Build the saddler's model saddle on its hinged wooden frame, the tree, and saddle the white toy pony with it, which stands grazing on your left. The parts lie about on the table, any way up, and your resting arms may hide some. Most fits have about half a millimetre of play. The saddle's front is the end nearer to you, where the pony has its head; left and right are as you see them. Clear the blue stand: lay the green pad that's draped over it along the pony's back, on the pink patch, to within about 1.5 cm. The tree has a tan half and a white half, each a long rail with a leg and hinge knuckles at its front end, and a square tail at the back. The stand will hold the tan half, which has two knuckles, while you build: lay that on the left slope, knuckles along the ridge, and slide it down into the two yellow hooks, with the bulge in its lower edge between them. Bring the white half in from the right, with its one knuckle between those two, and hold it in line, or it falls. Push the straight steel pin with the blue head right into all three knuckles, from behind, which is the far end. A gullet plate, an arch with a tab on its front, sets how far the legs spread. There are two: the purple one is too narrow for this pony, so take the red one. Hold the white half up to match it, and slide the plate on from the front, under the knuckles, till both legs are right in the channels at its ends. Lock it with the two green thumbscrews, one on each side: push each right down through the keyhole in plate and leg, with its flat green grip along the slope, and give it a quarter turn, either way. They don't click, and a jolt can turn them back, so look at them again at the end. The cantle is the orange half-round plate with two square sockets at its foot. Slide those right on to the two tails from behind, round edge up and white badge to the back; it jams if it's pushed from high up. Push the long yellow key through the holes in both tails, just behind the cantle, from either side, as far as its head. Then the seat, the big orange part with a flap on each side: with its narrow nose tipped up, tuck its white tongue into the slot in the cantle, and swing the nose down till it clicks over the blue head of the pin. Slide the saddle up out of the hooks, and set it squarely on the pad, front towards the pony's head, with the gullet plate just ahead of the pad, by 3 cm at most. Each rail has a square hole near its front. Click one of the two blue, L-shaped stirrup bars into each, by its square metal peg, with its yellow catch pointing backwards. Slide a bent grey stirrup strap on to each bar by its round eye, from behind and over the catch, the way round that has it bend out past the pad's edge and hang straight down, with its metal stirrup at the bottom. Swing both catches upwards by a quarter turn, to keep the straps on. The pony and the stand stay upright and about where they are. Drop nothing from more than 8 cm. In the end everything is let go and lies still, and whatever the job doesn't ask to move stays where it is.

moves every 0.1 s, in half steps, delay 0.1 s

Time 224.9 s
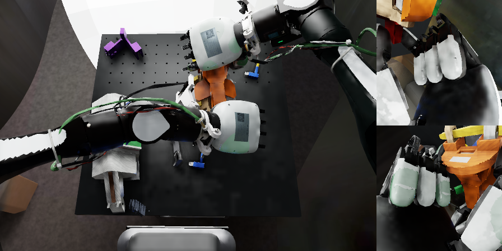C567 R508648351497599489600504508069 L514653307499597477600503507010

R517484503 L518486499
R517480503 L521482502
R517478503 L521480502
R514474503 L518474502
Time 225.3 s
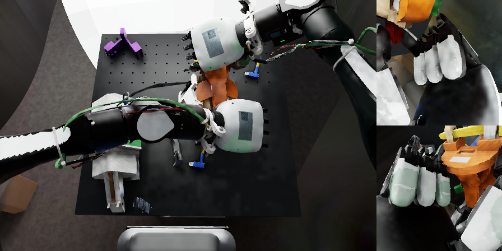C567 R509647350498599488600503509069 L516653306498597475600504507010

R511468503 L517468500
R507462504 L511464506
R503458506 L504462510
R501460507 L501462507
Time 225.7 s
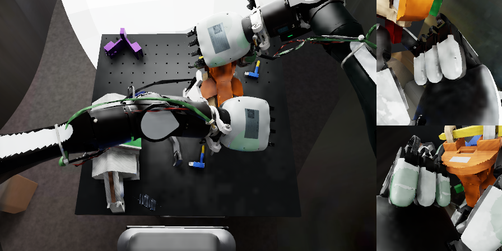C567 R512644350498599487600503507069 L518649306498597475600504506010

R500460506 L501462507
R500470506 L503472506
R500480506 L501482507
R500488503 L501490504
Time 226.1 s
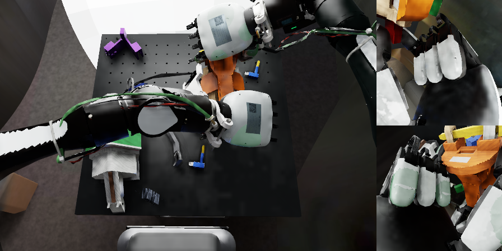C567 R512639351498599488600503507069 L518645307498597476600503506010

R500490503 L501490504
R500490503 L501490504
R500490503 L501490504
R500490503 L501490504
R501490504 L501490504
R501490504 L501490504
R500490503 L501490504
R497490503 L503490506
R497490503 L503490506
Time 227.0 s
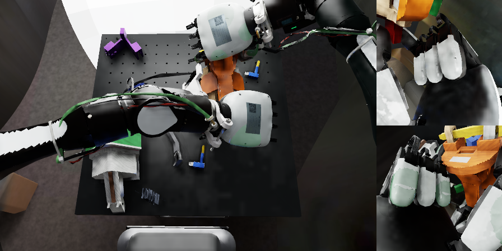C567 R512639350498599488600503507069 L517644306498597476600503506010

R497490503 L501492504
R497490503 L501494504
R500490503 L501494504
R497490503 L501494504
R497490503 L501494504
R484484498 L489488497
R470480492501502501490 L473484490500500500495
R449470488 L451476483
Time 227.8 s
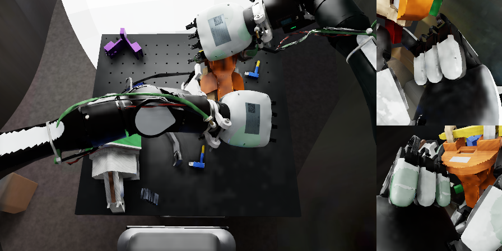C567 R511639350498599487600503507069 L516644306498597476600503506010

R434464486 L437472483
R448468492 L452476491
R446466490 L446476490
R437464483 L438474487
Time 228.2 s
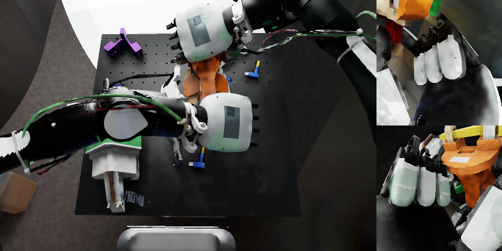C567 R502635347498599487600503506069 L507640303498597476600504506010

R435464485 L437474486
R432464487 L431476486
R425464483 L427476484
R430466484 L432478484
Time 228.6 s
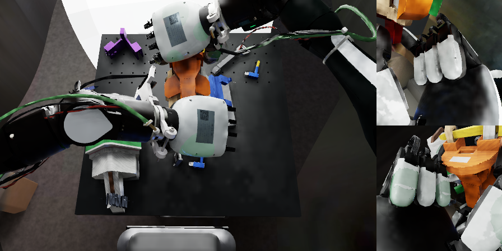C567 R491631344498599486600503505069 L496635299498597476600504505010

R427468484504496502490 L430482484
R424472481 L425484483
R428476483 L430488484
R425480483 L425494483499496499495
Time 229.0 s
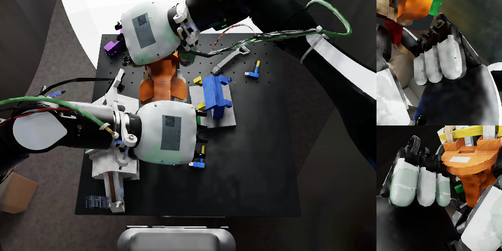C567 R479628340498599486600503505069 L484632296498597476600503505010

R421484481 L423496480
R427484482503498500490 L430498482
R427490482 L427502482497494497495
R423494477 L424506481
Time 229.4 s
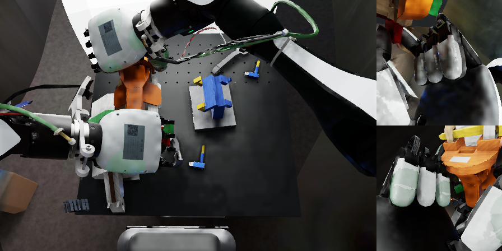C567 R467627336499599486600502506069 L472632292498597476600503504010

R430496479 L428506483497494500495
R435508482 L435520485497494500495
R442516483 L445526486
R454516486 L452528488496494501495
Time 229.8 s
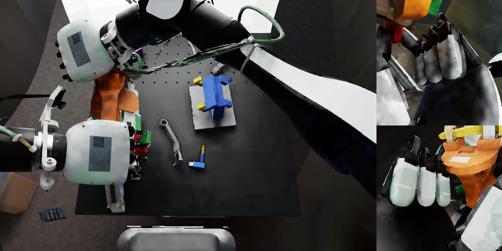C567 R455629333499599487600502507069 L461633289500597477600501504010

R470520492 L469530491494494503495
R483518497 L486530494
R490518498 L490532496
R494514497 L494528494
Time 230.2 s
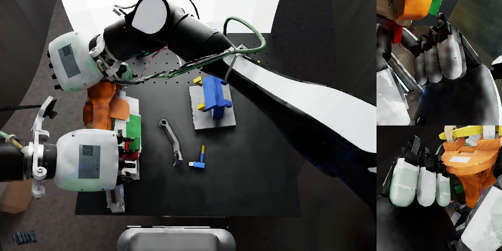C567 R451634331499599488600502508069 L457638288501597477600501506010

R496506498 L496520496
R496504501 L497516497
R494504503 L499516499
R497506503 L499518499
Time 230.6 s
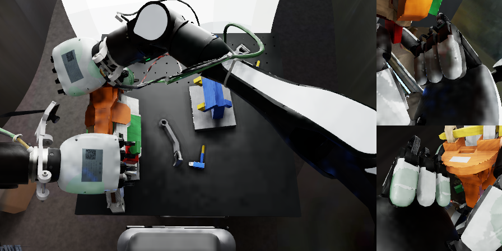C567 R451637331499599487600502507069 L457642287500597476600501506010

R497506503 L499518496
L499514496
R497496503 L497508497
R497492506
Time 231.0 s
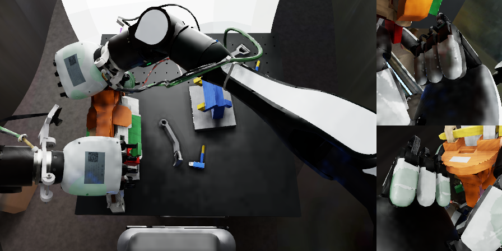C567 R451640331499599487600502507069 L457644287500597476600502506010

R497488506
R498488504
R497488503
R497488503
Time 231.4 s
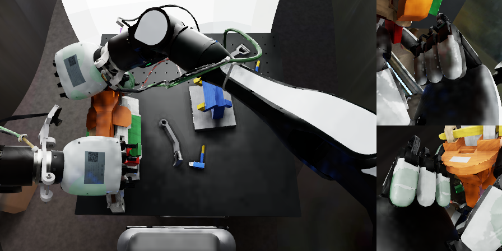C567 R451640331499599487600502507069 L457644287500597476600502506010

R496488504
R496488504
R497488503
R497488503
R497488503
R496488504
R496488504
R497496506 L500504500
R498502504 L500510500
R498506504499502501490 L500512500
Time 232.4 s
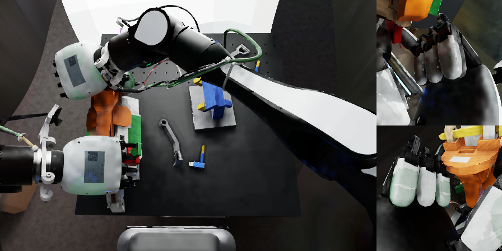C567 R451640331499599487600502508069 L457645287501597476600501506010

R498502504 L499510499
R498500507 L497508500
R497500506 L499510501
R498500504 L499510501
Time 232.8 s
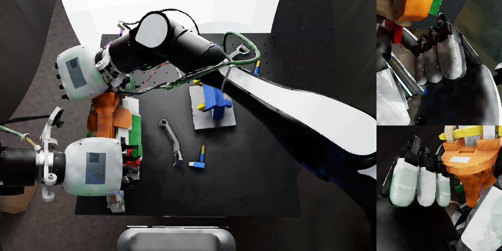C567 R451643331499599486600502507069 L457647287500597475600501506010

R498500504 L499510499
R497498503 L499508499
R498500504 L497508500
R498498504 L499506501
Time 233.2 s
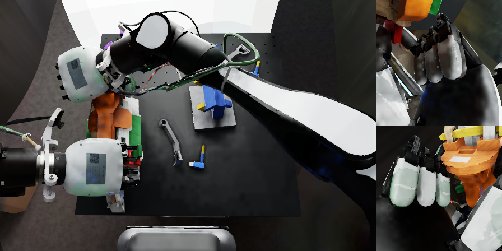C567 R450643331499599486600502507069 L457647287502597475600500507010

R500496506 L497506500
R500496506 L499504501
R500496506 L499504501
R500496506 L499504501
R500496506 L499504501
R500496506 L499504501
R498496504 L499504501
R498496504 L499504501
R498498504 L499504501
L499504501
L499504501
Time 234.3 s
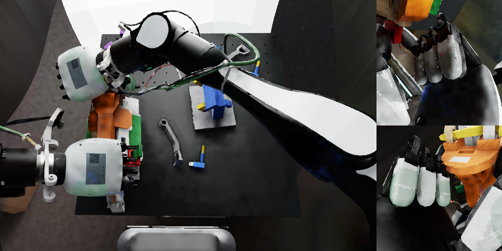C567 R450643331498599486600503507069 L457647287502597475600500507010

L499504501
R501498504 L499504501
hold
R500500503500502500521 L499504501499500501519
R499500501500502500521 L499504501499500501519
R500500503500502500512 L499502501501500501511
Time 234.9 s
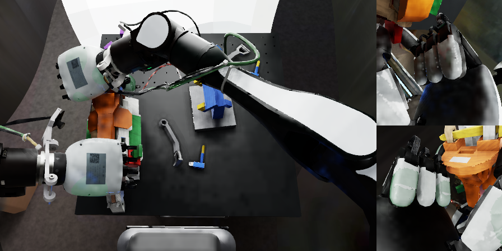C567 R450643332498599486600503506071 L457648288501597475600501507012

R501500499501498499508 L501498499500502500508
R502500496500498500506 L502498496499502499506
R502502496499498499505 L502498496500502497505
R503502497 L502498496499502499505
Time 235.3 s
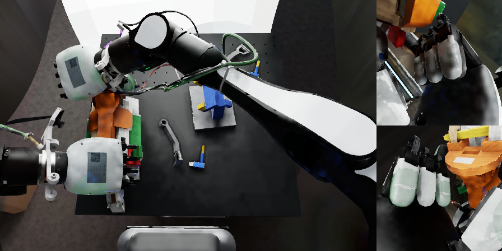C567 R449643332497599486600504506078 L456649288500597476600502507017

R500502494 L500500494499502501505
R500490497 L501488499501500499500
R500480500 L506476500
R500470503 L503468503
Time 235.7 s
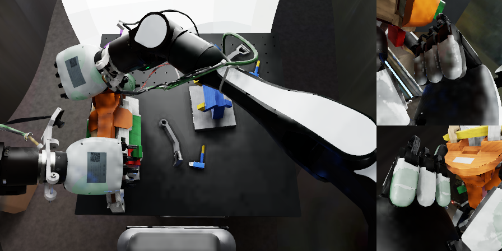C567 R450642332498599486600503506079 L456648288500597474600502508018

R500464503 L503462509
R500462500 L503458511
R501462499 L504454513504502496500
R500474497 L505468509504502496500
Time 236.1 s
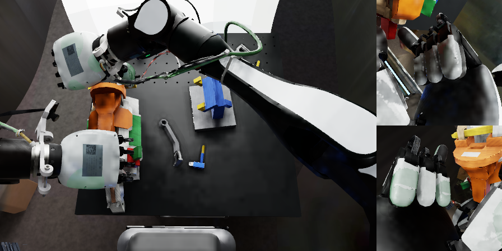C567 R451636334498599487600503505079 L455643289499596474600503508018

R499488496 L507482504506502494500
R499498493 L501494499
R499502493 L497498494
R500502492 L500498494
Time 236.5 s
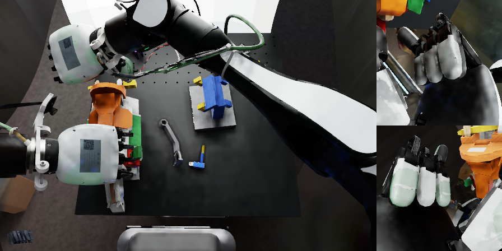C567 R450633335497599488600504505079 L456639290501597477600501507018

R500502492 L499498496
R500502492 L499498496
R500502494 L500500494
R500502494 L500500494
R500502492 L499498496
R500502492 L499498496
R500502492 L500498494
R500502492 L500500494
R500494494497498500496 L499494496
R500488497 L500486497
R499478499499500501493 L504474502497500497500
R499470501500502503494 L507466504496498493500
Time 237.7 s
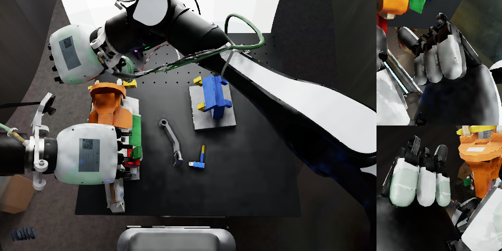C567 R451633335497599487600503505078 L456638290500597475600502508018

R495472524501518516490 L514468509488486484500
R496478548501532527492 L517474509476474478500
R511486567499544531489 L512480513471466475505
R527496574497550531492 L511482517468464475505
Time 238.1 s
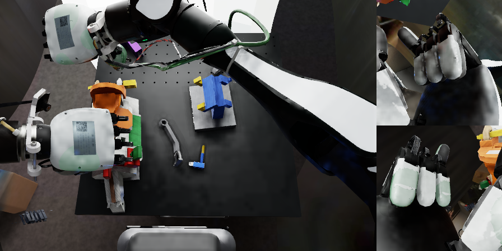C567 R448626342482598490598517490068 L459633291515592463597492521018

R546504577495552527489 L507482521464462474505
R559508576494554523491 L507480524462460472500
R575514572494556520488 L506478530461458471500
R583520570493558515492 L506478535461458471500
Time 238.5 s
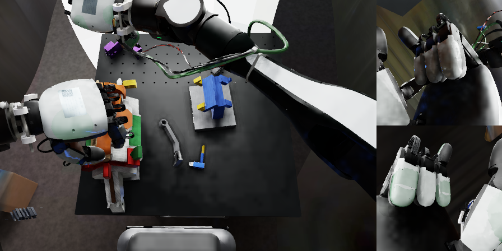C567 R456625357462593500583534456055 L462628295546573450584482551019

R598530561490558513489 L513474540461458471500
R605536555490556510492 L518472541461458468500
R611542540487554504489 L533466540463462464500
R615548531484554501492 L540468536461464465500
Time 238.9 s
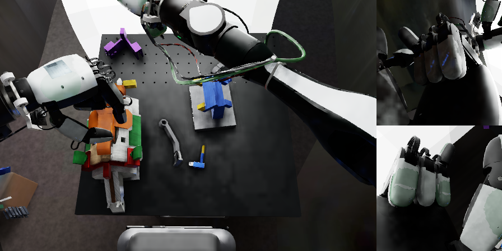C567 R474630370458590512557537427042 L465621304576543451560483578019

R613552514480552505489 L550464535461466465500
R613552508483550500492 L557460534460466464500
R613554497482548495500 L557460531460468464505
R612554487482546495500 L560460525460470461505
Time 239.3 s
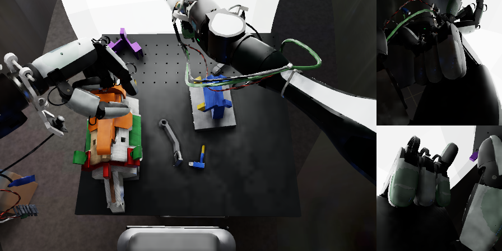C567 R496639373463591516526527407031 L473614313595509469532498595019

R607554475480544494500 L558466522458470462505
R608554468479542492500 L553472521455472465500
R603550460478540491500 L548478518455474465500
R597548454478538491500 L544480516454474467500
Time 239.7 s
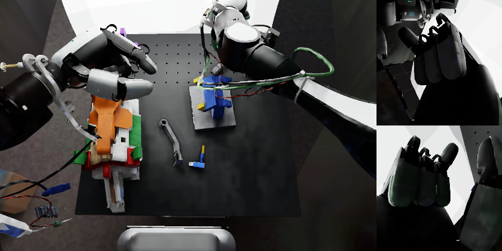C567 R517649369473595514498514401030 L482607319597476494511523597020

R584542452479534492500 L537482512451476466500
R573540452480530494500 L532482511451476464500
R539546471489518497500 L527484508453478465500
R510554487496506498500 L523488506451482466500
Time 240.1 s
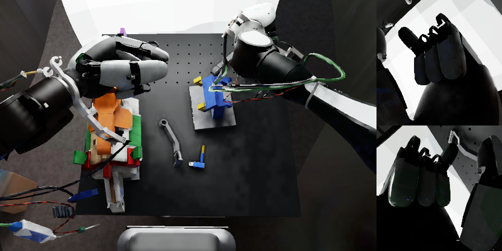C567 R533657360481598506475501403030 L487604323586455526503554584020

R497550494 L518486505451482464505
R485542495 L517486503451482464505
R486524500 L517490498450486465500
R489510500 L517492495448488464500
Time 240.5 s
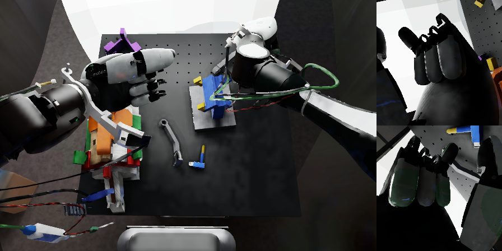C567 R535665359482598505473500404030 L489603325567451556510580559021

R490504501 L517492492447488465500
R492502500 L519494488448490466500
R492502500 L520494483447492468500
R492502500 L520494481446492466500
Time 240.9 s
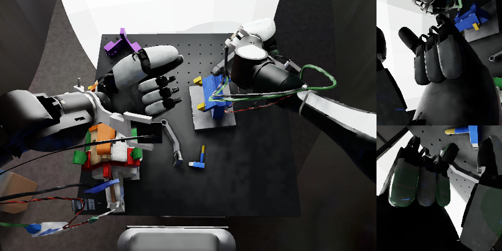C567 R534665359482598505473500404030 L492603324549464579528593525021

R492502500 L516492485444492468500
R492502500 L513492488445490469500
R492502500 L509492495447486471500
R494502500 L504492496447486471500
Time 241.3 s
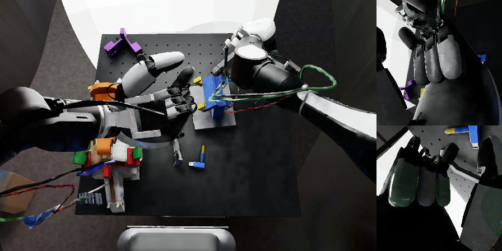C567 R534666359482598505474500404030 L496603320538491592548587489021

L499494501445484472500
L494494506445480475500
L490494507447480476500
L491494505448480475500
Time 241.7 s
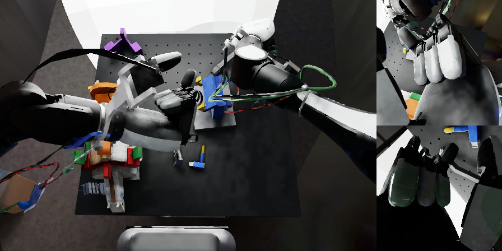C567 R534666359482598505474500403030 L495604320527525593566566464021

L490496504452482479500
L490496501455484482500
L493494498462488484500
L496492498469490485500
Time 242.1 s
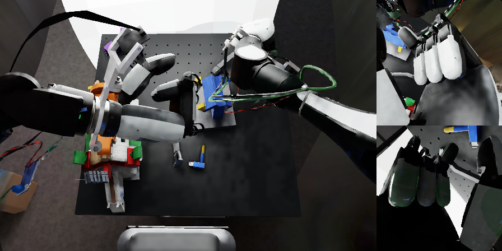C567 R534666359481598505474500403030 L494604319521554582578541453021

L496494498476492490500
L497494497482494493500
L497494500490496496500
L500492503
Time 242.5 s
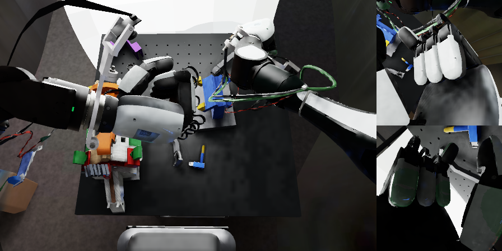C567 R534666359481598505474500403030 L493605318521566572582528450021

L498494504
L500494503
L498494504
L498494504
L497496503
L497496503
L497496503
L499496501
L499496501
L500496503
L498496504
R500512500 L497496503
R500526503499502499500 L497496503
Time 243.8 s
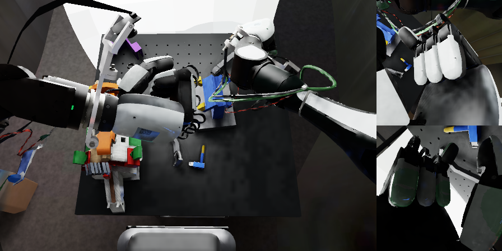C567 R533666359481598505474500403030 L493604318522566572582528450021

R497534500 L497496503
R494534500 L497496503
R493524498499498499494 L499496501
R493516498499498499494 L499496501
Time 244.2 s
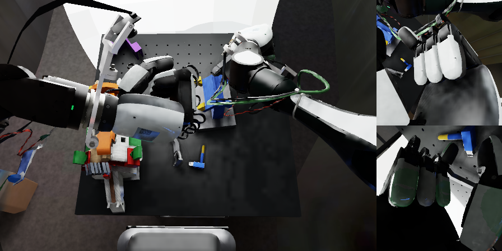C567 R534671359482598504473499404029 L493604318522566572582528450021

R497508500500500500490 L499496501
R497508500500500500492 L499496501
R497506497500500500480 L498496504
R497504497499500501483 L498496504
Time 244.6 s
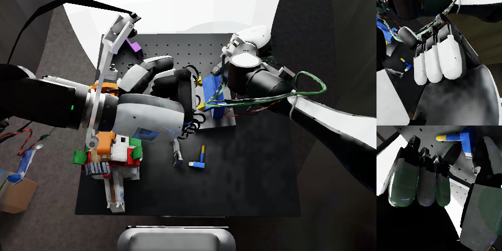C567 R533672360483598505474500403015 L493604318522566572582528450021

R499502499499500501495 L499496501
R499502499500500500495 L499496501
R499502499500500500495 L499496501
R501496499
R501492499
R501480499
R500470500
R500458503
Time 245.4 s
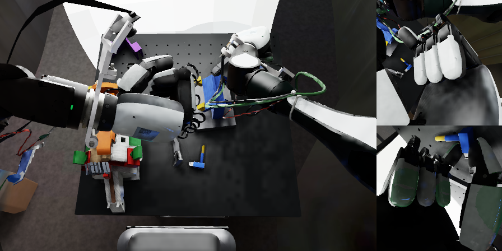C567 R533672359483598504474499403010 L493604318522566572582527450021

R501452504
R501466504
R501484501
R503496500
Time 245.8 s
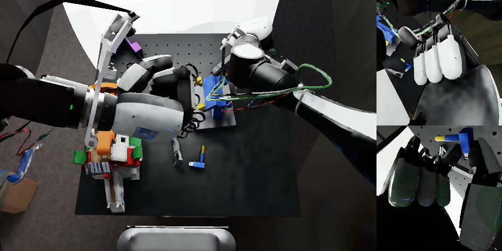C567 R533665359483598505474500403010 L493604318521566572582527450021

hold
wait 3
R499478499498502504495 L498502504504500502496
R496460496498502507495 L498506507508498503500
R487450493498508524495 L497512511514500506500
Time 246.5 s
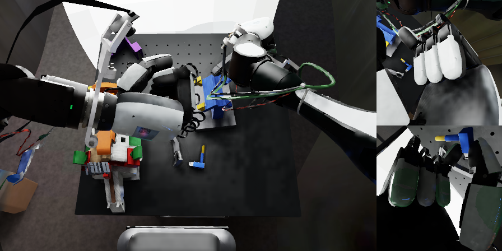C567 R533664358481598503474498404010 L493603319521565573583528451021

R482452487494514539495 L495518513517500509500
R481448480490518551495 L497522511515502510500
R484440477490520556495 L498522510515502510500
R481432474489520558495 L498520510513502507500
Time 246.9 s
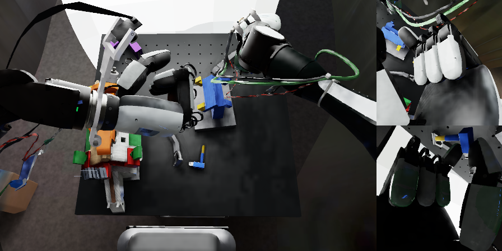C567 R527655354455589500468484407010 L492606322518556581581538455021

R481430471488520556495 L500516508511502506500
R478430471486520558495 L500514506506500506500
R474428470486520558495 L500510503
R475428468483520558495 L501506499
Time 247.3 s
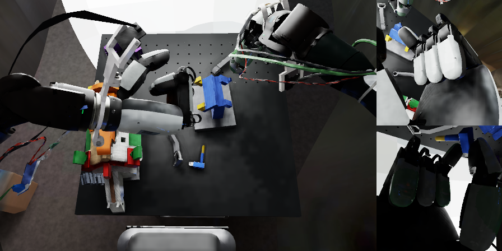C567 R519643348424565500467461414010 L491608324516551584580544458021

R474430467482520556495 L503504497
R477432470480524555495 L503504497
R478436471481524552495 L501502499
R481446474479526550495 L501504499
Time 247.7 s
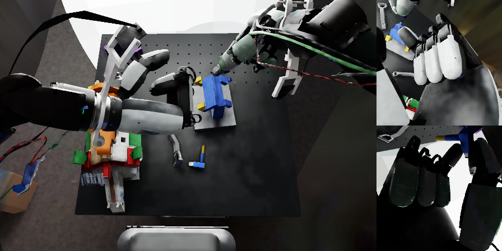C567 R512630341405531506475438426010 L491608324516551584580544458021

R484454474479526550495 L503504497
R485458476478528549495 L501504499
R486462480476530548495 L501502499
R489468483476530545495 L503504497
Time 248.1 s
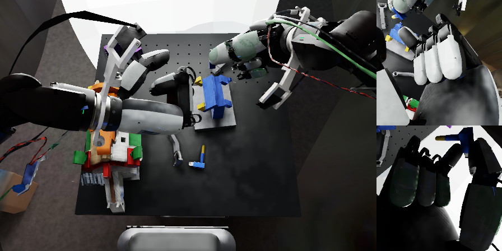C567 R506620337403497524487420441010 L491608324516551584580544458021

R489470483476530545495 L503502497
R486472483476528545495 L501504499
R485476481478526543495 L503504497
R486480483478522541495 L503502497
